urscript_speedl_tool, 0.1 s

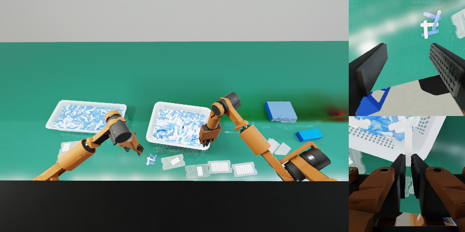R 161 822 342, 2 100 0, 98 -1 19, 7. L -203 790 290, 0 100 0, 95 0 -30, 54. Base. Camera 944, 0 85 53, 100 0 0

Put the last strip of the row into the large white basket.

speedl(in_tool([0.062, -0.009, 0.001, 0.00, 0.00, 0.00]), a=5) # right
rq_move(239) # right
speedl(in_tool([0.000, 0.000, 0.000, 0.00, 0.00, 0.00]), a=5) # left
rq_move(66) # left
set_base([0.000, 0.000, 0.00])
